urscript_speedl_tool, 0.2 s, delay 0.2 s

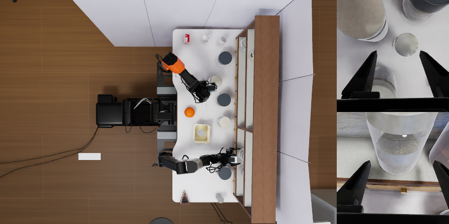R 472 1881 -337, 93 37 2, 2 -1 -100, 88. L 259 1871 94, 51 86 -1, -1 -1 -100, 65. Camera 2001, 1 100 -3, 100 -1 0

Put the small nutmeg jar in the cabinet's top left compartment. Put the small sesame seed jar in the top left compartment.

speedl(in_tool([-0.013, 0.119, -0.076, 0.20, -0.12, -0.10]), a=5) # right
rq_move(15) # right
speedl(in_tool([0.029, -0.137, -0.008, -0.03, 0.08, 0.07]), a=5) # left
rq_move(74) # left
